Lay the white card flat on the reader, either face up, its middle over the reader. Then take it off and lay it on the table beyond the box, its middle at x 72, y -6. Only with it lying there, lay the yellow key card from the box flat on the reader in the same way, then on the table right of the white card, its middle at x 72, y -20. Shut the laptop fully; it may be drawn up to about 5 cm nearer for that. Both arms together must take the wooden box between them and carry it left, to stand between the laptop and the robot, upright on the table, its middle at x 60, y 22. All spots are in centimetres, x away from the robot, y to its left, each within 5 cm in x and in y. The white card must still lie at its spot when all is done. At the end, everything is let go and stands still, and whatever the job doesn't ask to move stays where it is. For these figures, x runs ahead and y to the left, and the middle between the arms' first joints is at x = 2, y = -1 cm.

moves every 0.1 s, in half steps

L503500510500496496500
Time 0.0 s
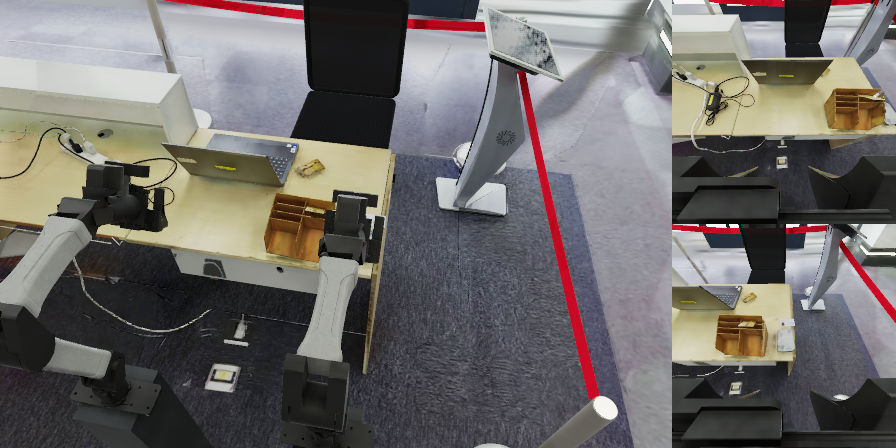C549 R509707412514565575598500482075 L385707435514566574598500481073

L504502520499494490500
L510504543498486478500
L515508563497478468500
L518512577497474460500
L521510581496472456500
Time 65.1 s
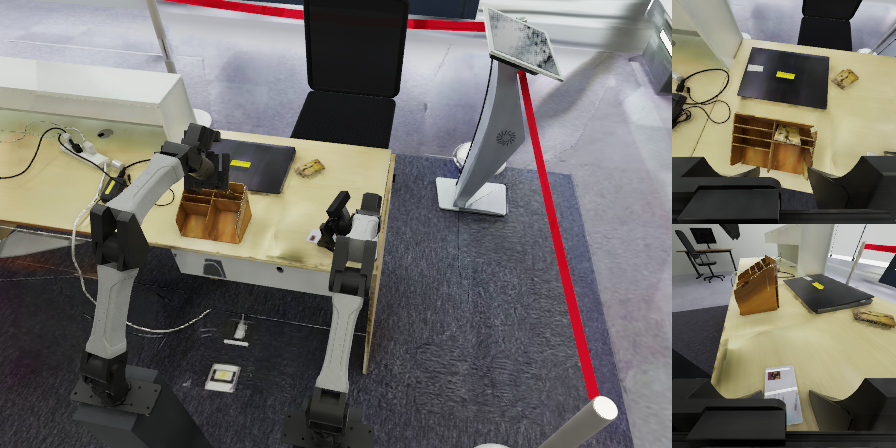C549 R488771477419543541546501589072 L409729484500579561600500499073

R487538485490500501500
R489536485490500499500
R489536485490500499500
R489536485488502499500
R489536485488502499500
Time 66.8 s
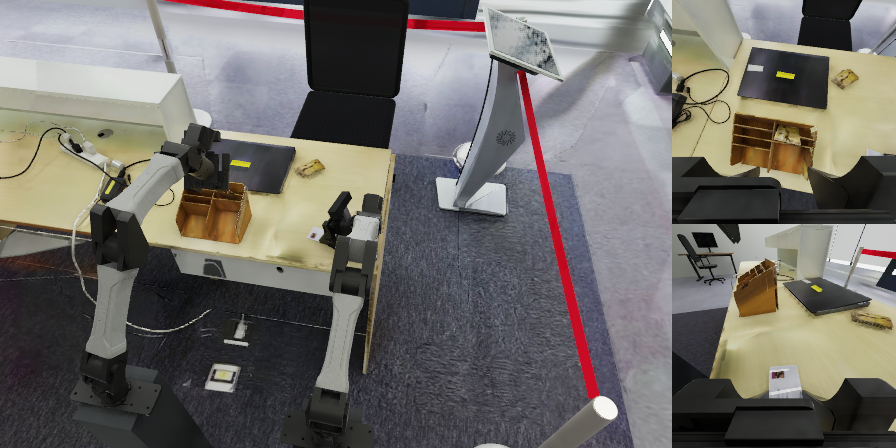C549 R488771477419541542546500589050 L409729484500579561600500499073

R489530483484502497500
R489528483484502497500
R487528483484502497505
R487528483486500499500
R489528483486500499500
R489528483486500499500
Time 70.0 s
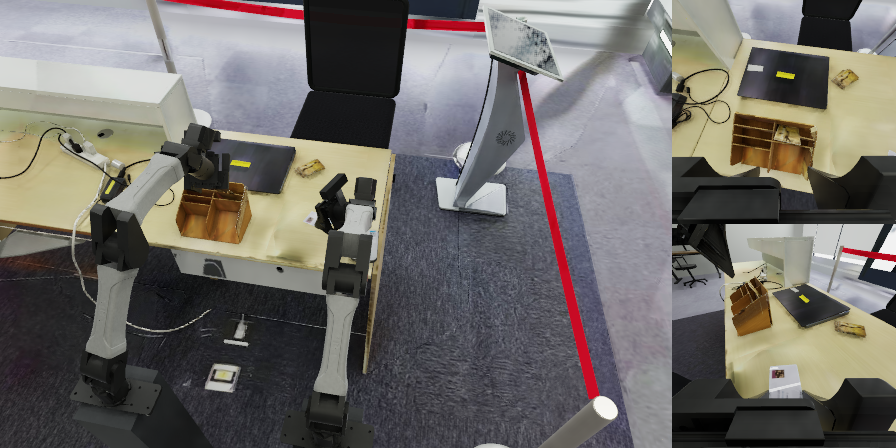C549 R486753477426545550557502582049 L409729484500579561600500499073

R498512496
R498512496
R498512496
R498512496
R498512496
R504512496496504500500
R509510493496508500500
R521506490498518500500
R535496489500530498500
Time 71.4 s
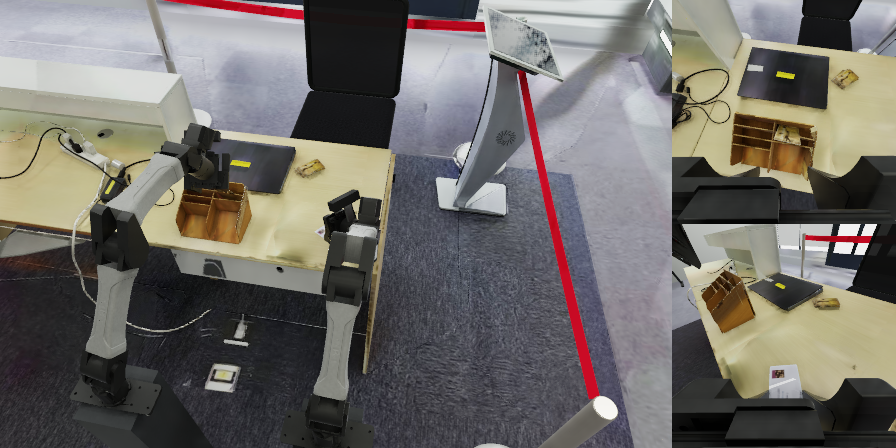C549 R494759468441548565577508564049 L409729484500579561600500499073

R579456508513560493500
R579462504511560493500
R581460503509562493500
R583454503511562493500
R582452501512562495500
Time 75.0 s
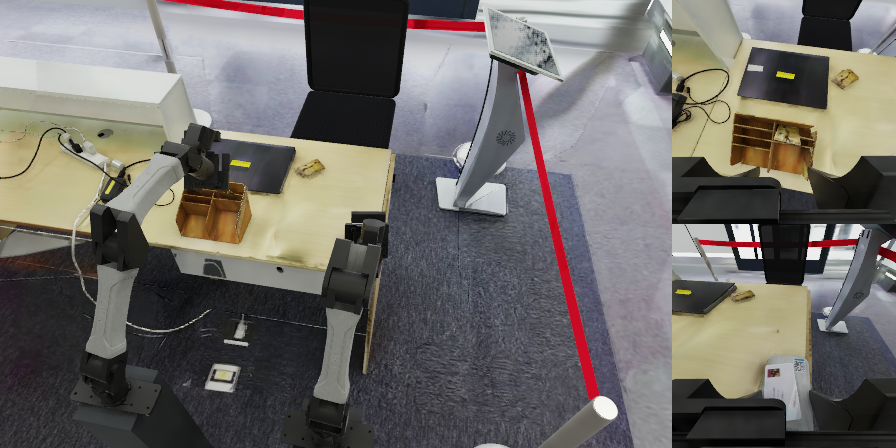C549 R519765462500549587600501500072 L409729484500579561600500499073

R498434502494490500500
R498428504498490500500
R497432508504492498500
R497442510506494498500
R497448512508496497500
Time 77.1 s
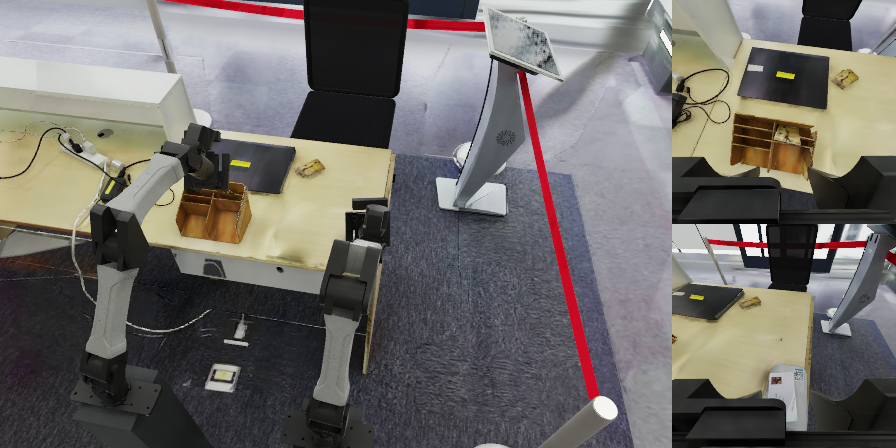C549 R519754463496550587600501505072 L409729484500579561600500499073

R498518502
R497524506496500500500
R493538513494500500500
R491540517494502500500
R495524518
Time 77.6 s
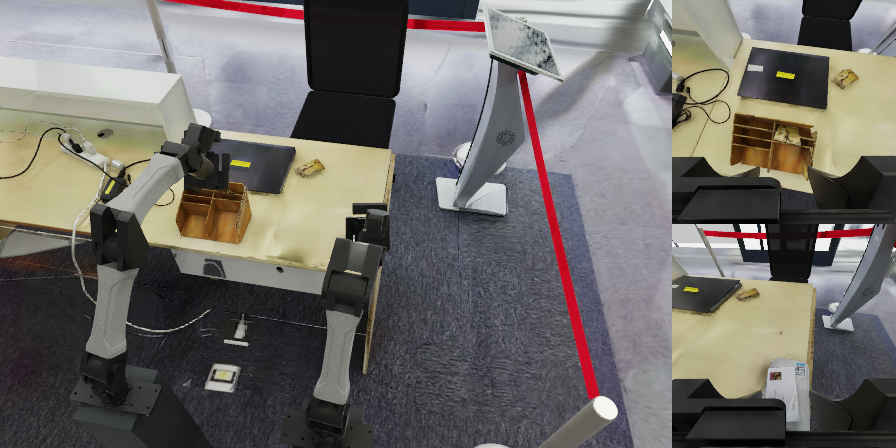C549 R519762463495554584600502505072 L409729484500579561600500499073

R495514516
R497504516
R499502516506502498500
R499508512
R497512508
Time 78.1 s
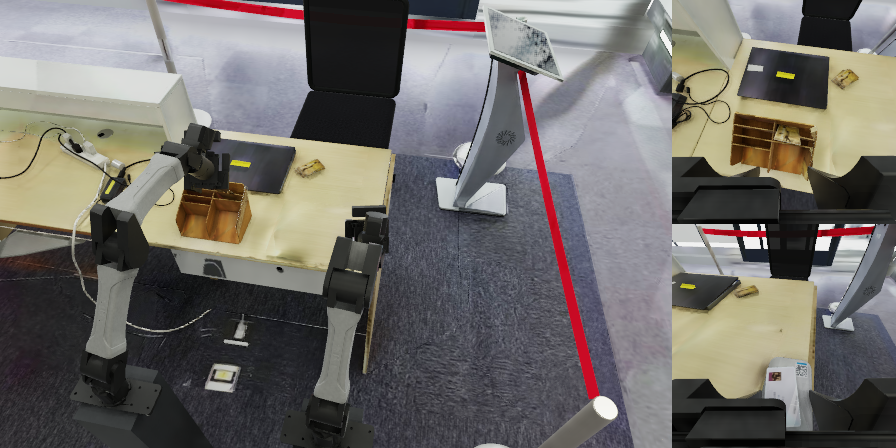C549 R519764464495553585600502505072 L409729484500579561600500499073

R496514504
R496514502
R496516500
R494520498
R494520497
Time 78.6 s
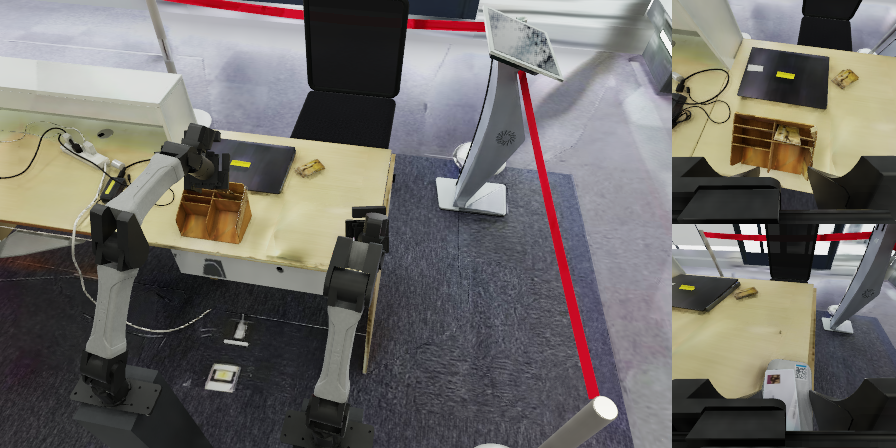C549 R520765466496551586600501505072 L409729484500579561600500499073

R494520495
R493520493
R493520491494502500500
R491520491494502502500
R493518491494502502500
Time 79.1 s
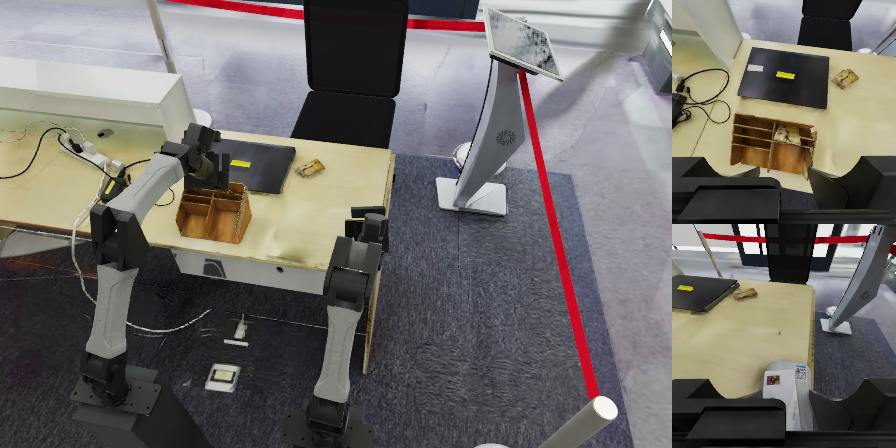C549 R520765466497550587600500504072 L409729484500579561600500499073

R493518491494500502500
R495518490492500503500
R493518491492500503500
R495518490492500503500
R495518490492500503500
R495516490494500502500
R495516490494500502500
R495516490494500502500
R495516490494500502500
R495516490494500502500
R495516492494500502500
R495516492494500502500
R495514492494500502500
R495514492494500502500
R495514492494498502500
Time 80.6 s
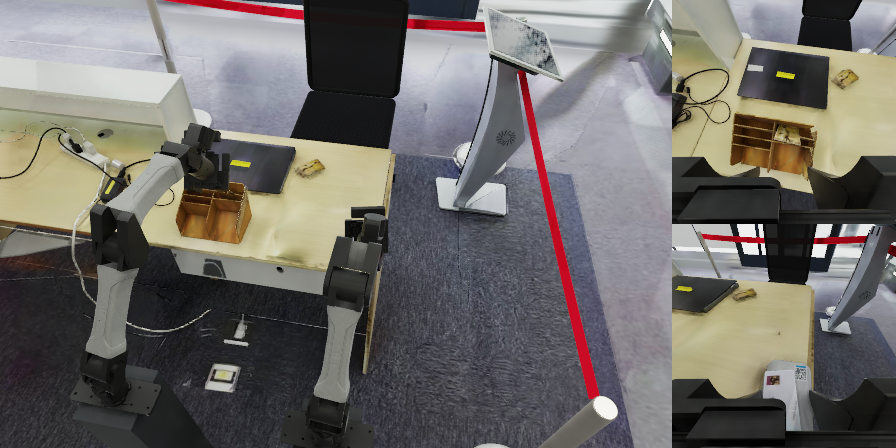C549 R519765466497550587600500503072 L409729484500579561600500499073

R495514492494500502483 L501504508500506500500
R495514492494500502483 L501510514502510500500
R495514492494500502482 L505524532504524500500
R493510489494498502495 L508538548506536500500
R495510488494498502492 L511554555504538500500
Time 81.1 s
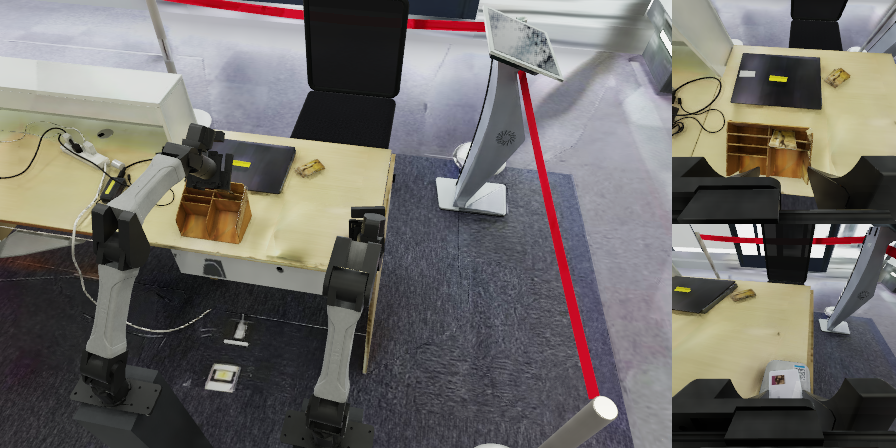C549 R520765466498549587600500502050 L411731487507578562599501488073

R495510488494498504495 L505560556502532500500
R496502494498498502495 L504548552504522500500
R498496498504498502495 L508530548506514498500
R501478510516498497505 L509512541508508495500
R504462522528498494500 L507504536508506495500
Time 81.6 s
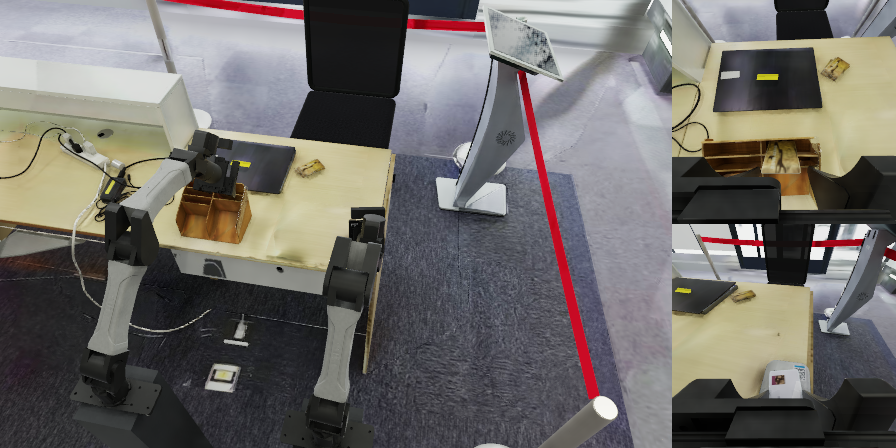C549 R520765466499548588600499502049 L412742494513578561598501478073

R504460522526498494500 L502502524506504498500
R504446522524496494500 L499502518
R504434522520496494500 L497502514
R504426522520496494500 L497502514
R506418524520496494500 L497502512
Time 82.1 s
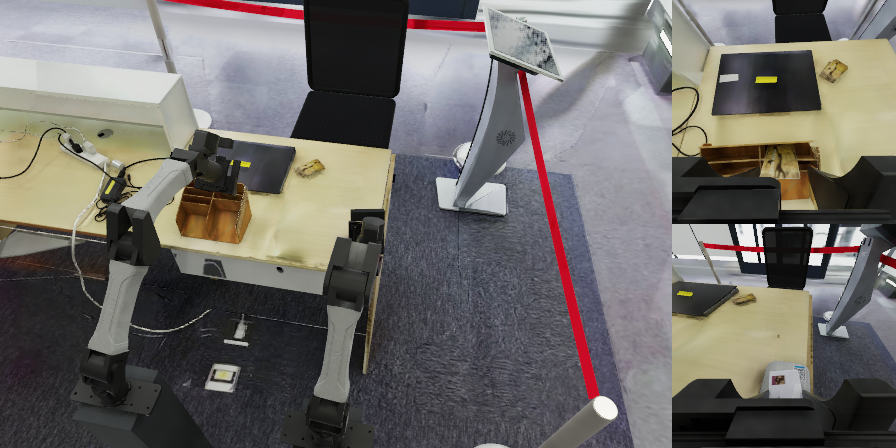C549 R519765466499545589600499502049 L412742495514578561597501477073

R506414524520496494500 L497502512
R504410524520496494500 L497502510
R504404524520496494500 L497500508
R506398524520496494500 L498498504
R508392525522496494500
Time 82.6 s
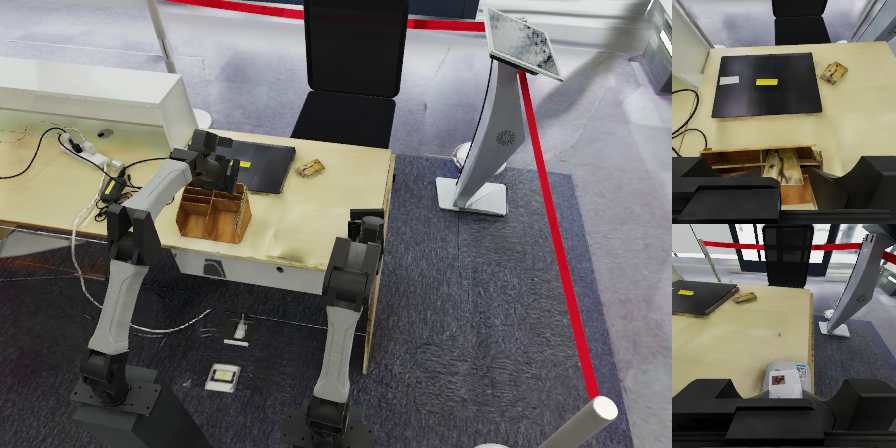C549 R519765466498547588600500502049 L412742497514577562597501477073

R508390527524496494500
R511390531525498492500
R513392533525498492500
R513392535527498492500
R513392535527498492500
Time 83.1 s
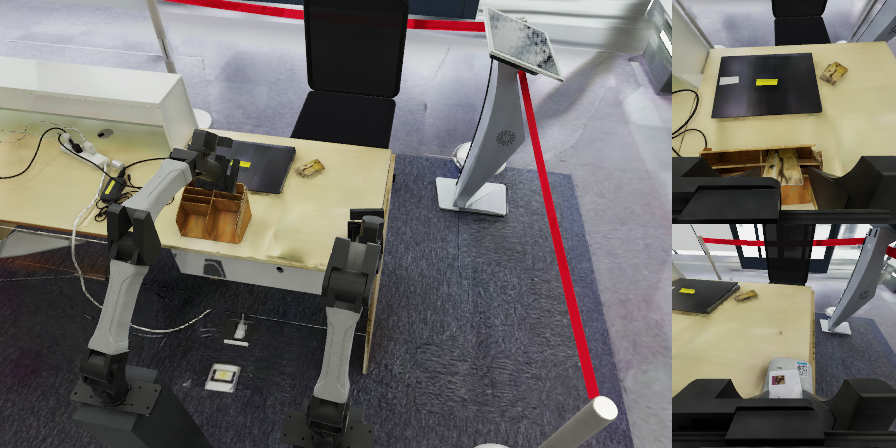C549 R518765465498549587600501502049 L412742497514577562597501477073

R513392537527498492500
R513394537529498492500
R515400537529498492500
R515420531525500492500
R512452521518500495500
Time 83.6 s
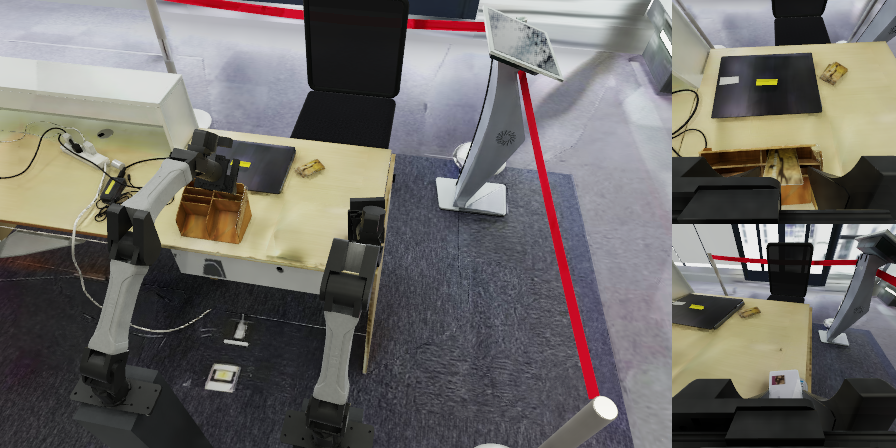C549 R519752469497540592600498503049 L412742497514577562597501477073

R509484509508500495500
R506506502
R502510498
R502510498
R502510498
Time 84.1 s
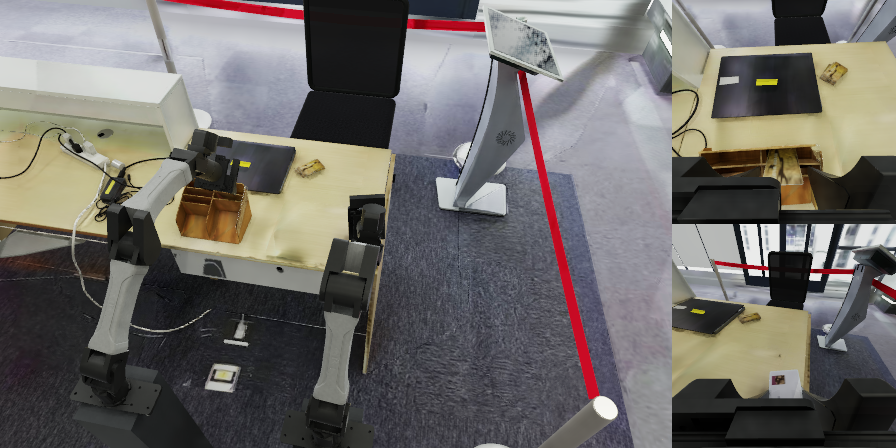C549 R519750470498537593600497504049 L412742497514577562597501477073

R500510498
R500510498
R500510498
R500510498
R500510498
R500510498
R489510509 L498500500500500500487
R476510520 L500500500500500500487
R459508539498500502500 L500500500500500500482
R438506553 L500500498500500500492
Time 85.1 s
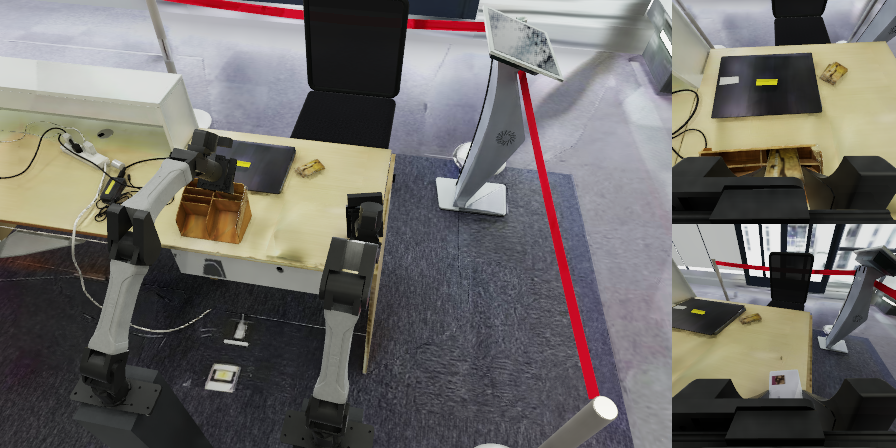C549 R517751474497536593600496505049 L412742497514577562597501477053

R428506556494500504500 L500500500500500500493
R428512554490502505500 L500500498500500500493
R436518549488506505500 L500500500500500500493
R442524547486508505500 L500502500500500500493
R441530545484508505500 L498496498
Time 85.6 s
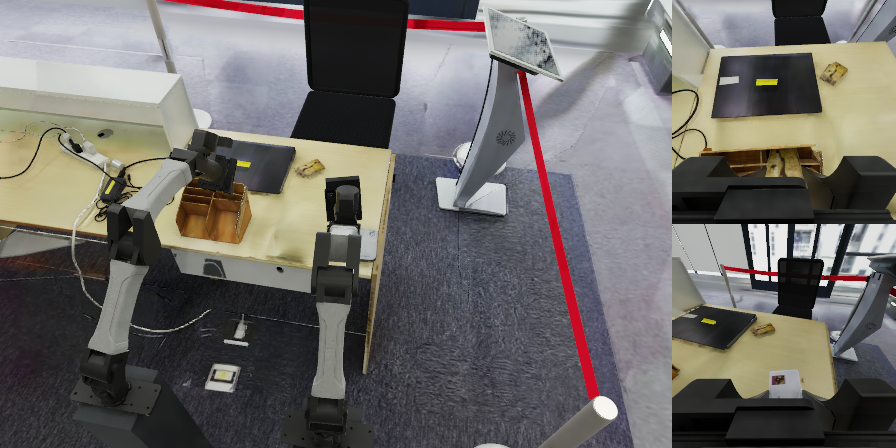C549 R502748487494535594600496508049 L412742497514577562597501477051

R439532545484506505500 L498492498500500500504
R437532545484506505500 L500488498
R437532543484506503500 L500476496504500500500
R435532543484506503500 L500462496506500498490
R443532537484506503500 L498456494506500498490
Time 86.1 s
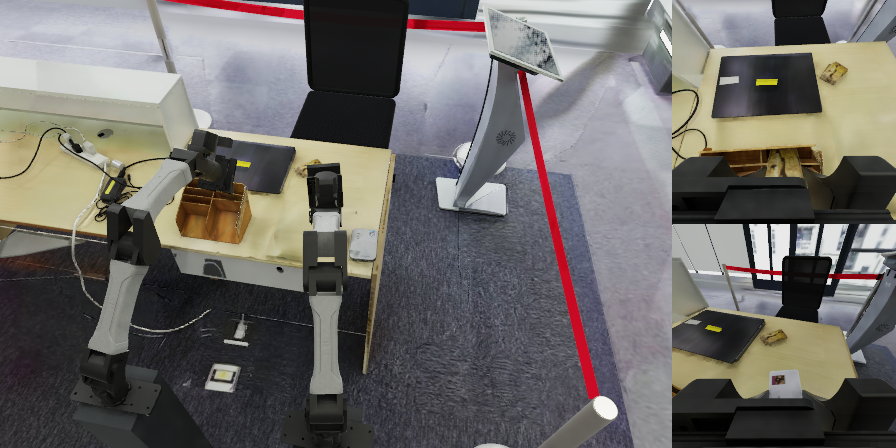C549 R488748500493536593600498508049 L412742497515577562597501477051

R443534537484504503500 L497436492508500497504
R443536537482504503500 L497420488512500497500
R462536521482506503500 L497428490510500497500
R469554511480506502500 L497418482512500497500
R472570504478506502500 L494414476514500497500
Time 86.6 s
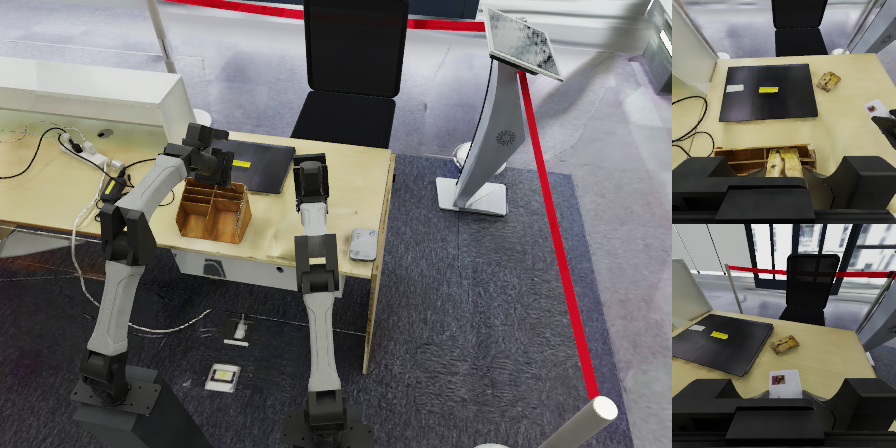C549 R478748509492537593600499509049 L411733495515574565597500477051

R482582503478506500500 L493410466514500497500
R489594493476504500500 L491402469518498497500
R495600482474504500500 L495408482520498496500
R497592484476504500500 L495424488518498497500
R497576488482504499500 L498452498512500497500
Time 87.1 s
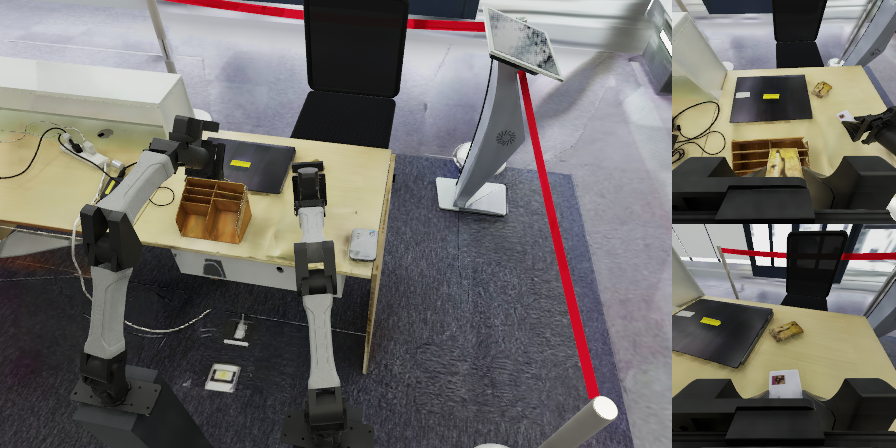C549 R477762510493545589600500508049 L410720490517569570597500477051

R497564490488504499500 L498474498508500499500
R497556488490504501500 L498484500
R497552490492504501500 L498486500
R495550492494504500500 L498478500
R495552490494504500500 L498476502506498498500
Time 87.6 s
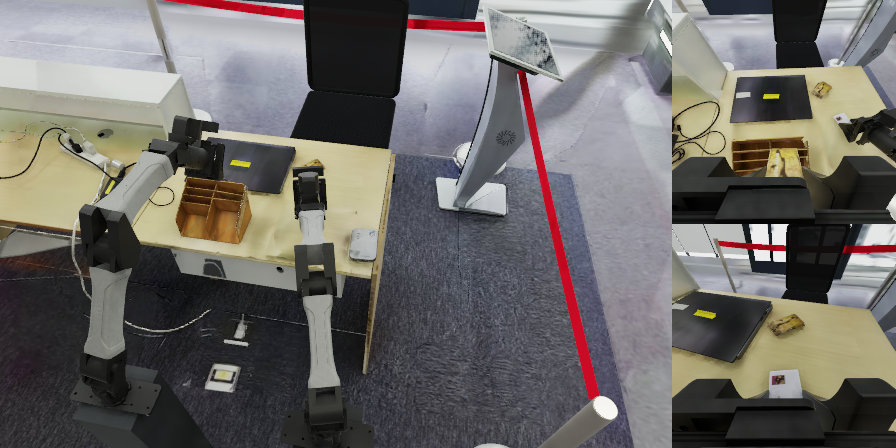C549 R477766509493546588600500508049 L410721490517569570597500477051

R495548490494504500500 L498476502506498498500
R495542490494502500500 L500478502
R495536490494502500514 L500484502
R495534490494502500510 L500492502
R495536490492502501506
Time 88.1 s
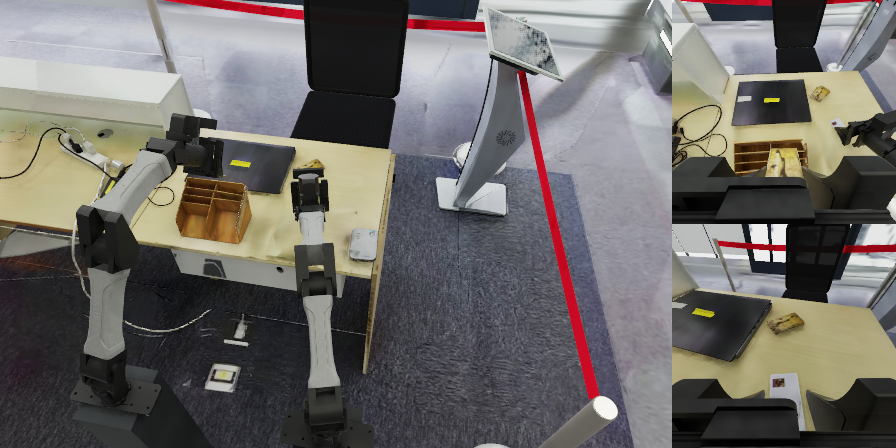C549 R477768509494546588600500508059 L410717490517567572597500477051

R495536488492502501495
R495534490492502501500
R495526490494502500500
R496514494
R498504496
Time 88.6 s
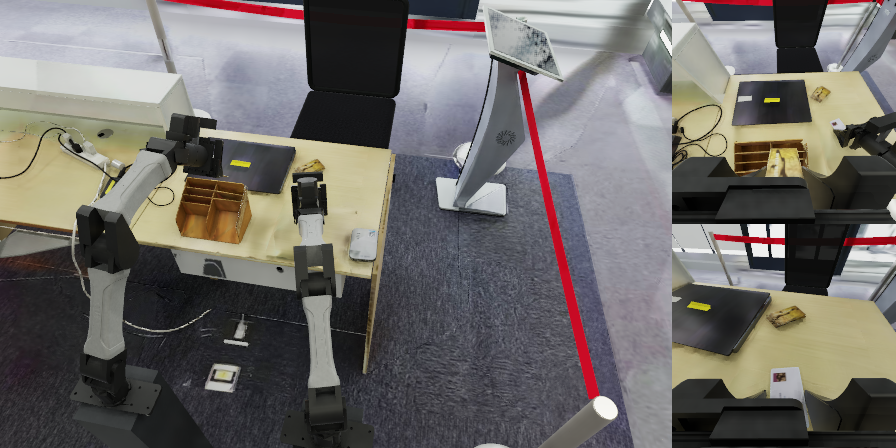C549 R477772508494548587600500507059 L410717490517567572597500477051

R500502498498500500514
R500502498498500500514
R502502498498500500507
R506502498
R504502498
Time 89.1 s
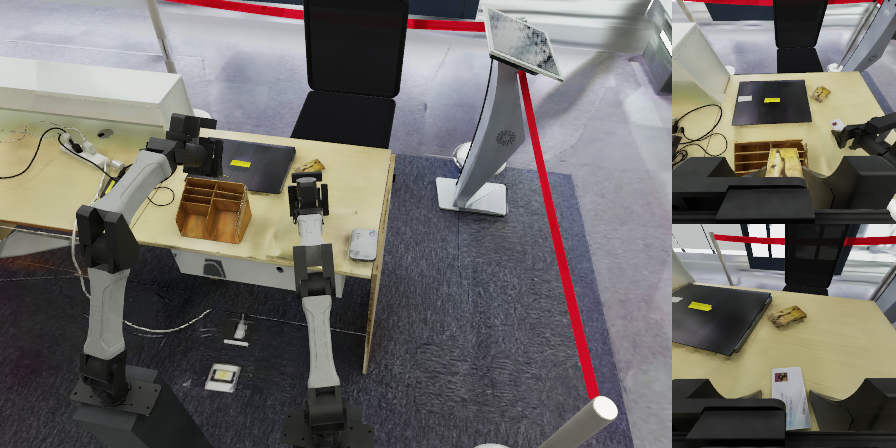C549 R476772508494548587600500507072 L410717490517567572597500477051

R504502498
R504502498
R504492498
R504482498
R502456498502500500500
R500430498
R502408498504500500500
R502382500508500501500
R510380497512502501500
R516382497514502501500
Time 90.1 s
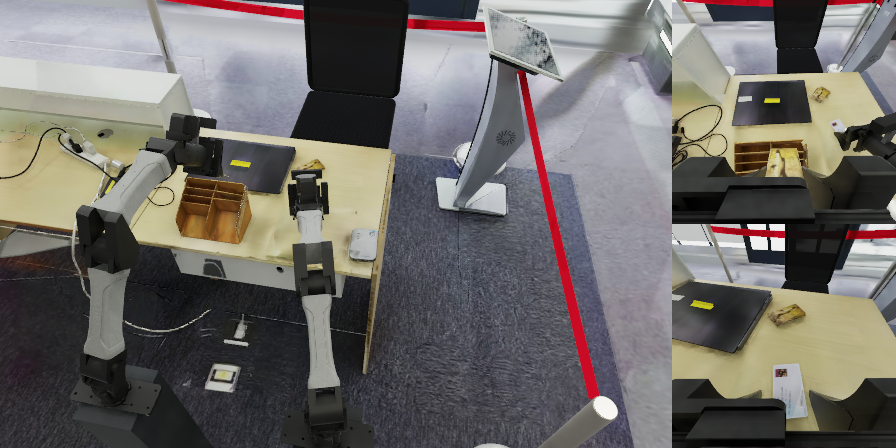C549 R476768505495553585600500507072 L410717490517567572597500477051

R535386481516506501500
R550388474516508501500
R562390469518512501500
R570376478524514502500
R571368480526514502500
